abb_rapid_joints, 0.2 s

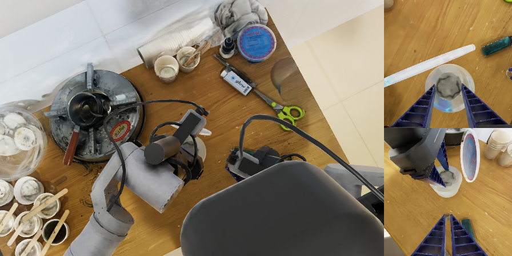R joints 16 -52 48 -141 7 44 -64, 198 -92 75, 54 47 -70, 65 -76 0, 10. L joints -27 22 -46 -113 31 84 88, 269 -24 49, 14 -38 -91, -87 -48 7, 46. Camera 147 25 1113, 15 -8 -99, -44 -90 0
T_ROB_R: MoveAbsJ [15.6,-52.4,47.6,-140.6,6.8,43.6,-63.9], vmax, fine, tool0;
T_ROB_R: g_MoveTo 10.5;
T_ROB_L: MoveAbsJ [-27.2,22.2,-46.0,-112.9,30.7,84.0,88.0], vmax, fine, tool0;
T_ROB_L: g_MoveTo 45.9;

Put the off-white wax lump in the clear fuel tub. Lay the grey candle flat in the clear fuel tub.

T_ROB_R: g_MoveTo 4.9;
T_ROB_L: MoveAbsJ [-26.8,22.3,-46.2,-112.4,30.4,83.2,88.3], vmax, fine, tool0;
T_ROB_L: g_MoveTo 57.8;
